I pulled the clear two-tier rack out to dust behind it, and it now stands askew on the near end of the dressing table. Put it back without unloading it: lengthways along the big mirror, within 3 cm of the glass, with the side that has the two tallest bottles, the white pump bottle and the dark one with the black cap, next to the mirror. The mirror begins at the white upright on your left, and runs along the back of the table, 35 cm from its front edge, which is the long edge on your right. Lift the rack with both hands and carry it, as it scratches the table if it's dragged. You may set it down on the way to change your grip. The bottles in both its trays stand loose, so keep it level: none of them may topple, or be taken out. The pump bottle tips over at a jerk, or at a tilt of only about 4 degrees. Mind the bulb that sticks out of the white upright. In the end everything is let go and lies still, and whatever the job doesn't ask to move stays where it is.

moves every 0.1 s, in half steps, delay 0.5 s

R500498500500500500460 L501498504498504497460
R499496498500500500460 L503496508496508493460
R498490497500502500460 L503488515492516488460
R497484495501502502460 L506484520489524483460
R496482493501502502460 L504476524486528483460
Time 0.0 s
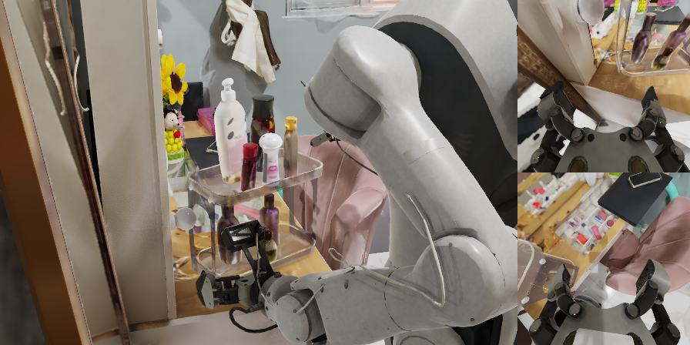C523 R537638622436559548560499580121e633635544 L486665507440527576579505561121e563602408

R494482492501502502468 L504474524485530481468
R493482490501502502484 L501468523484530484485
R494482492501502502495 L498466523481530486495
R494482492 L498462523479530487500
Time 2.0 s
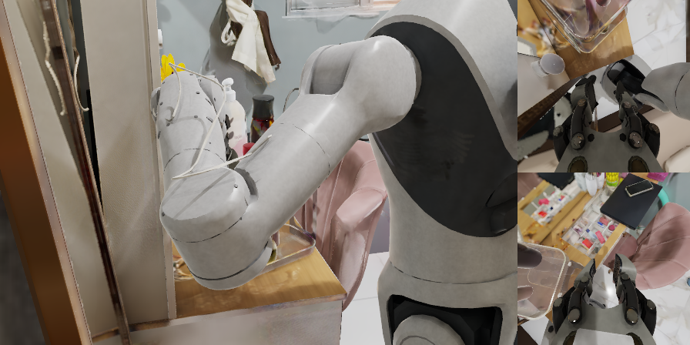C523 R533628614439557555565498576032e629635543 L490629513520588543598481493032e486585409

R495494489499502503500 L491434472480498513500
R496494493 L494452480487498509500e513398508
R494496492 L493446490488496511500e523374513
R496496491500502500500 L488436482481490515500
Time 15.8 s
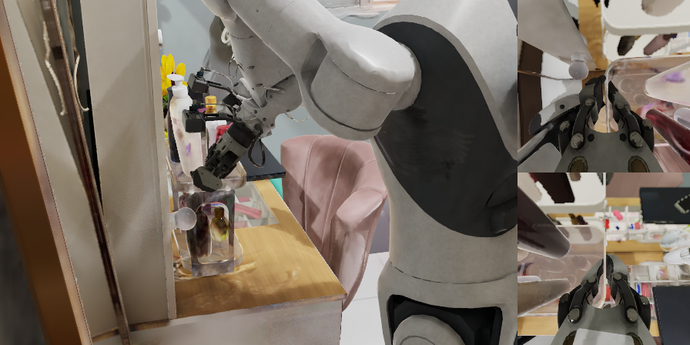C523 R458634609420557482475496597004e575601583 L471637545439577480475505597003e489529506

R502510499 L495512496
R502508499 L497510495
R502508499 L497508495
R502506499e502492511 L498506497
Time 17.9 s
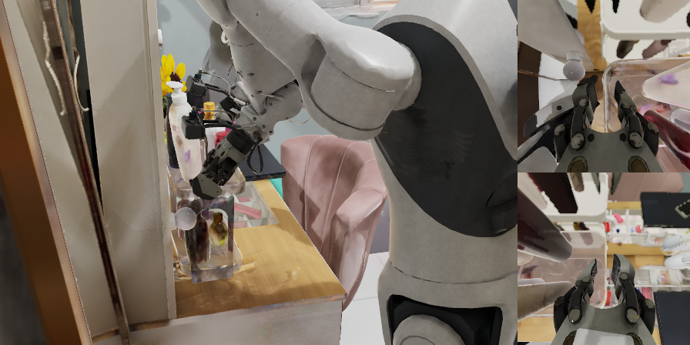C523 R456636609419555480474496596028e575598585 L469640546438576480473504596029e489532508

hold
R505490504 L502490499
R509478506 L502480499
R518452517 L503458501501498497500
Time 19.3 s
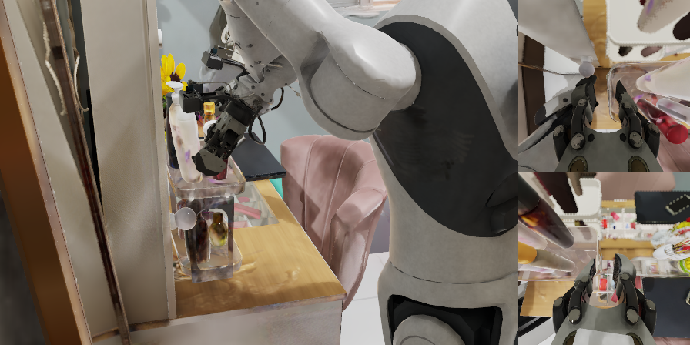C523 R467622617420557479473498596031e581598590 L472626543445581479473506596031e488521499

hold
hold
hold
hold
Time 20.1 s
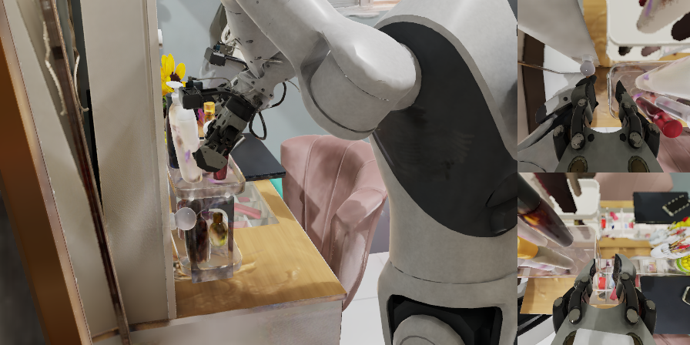C523 R468621619421557479473498596031e583597592 L472624543445581480473505596031e488519497

hold
hold
hold
hold
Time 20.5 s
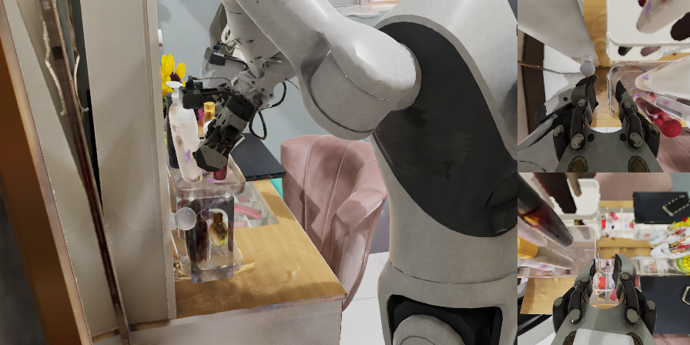C523 R468621619420557479473498596031e583597592 L472624543445581480473505596031e488519497

done
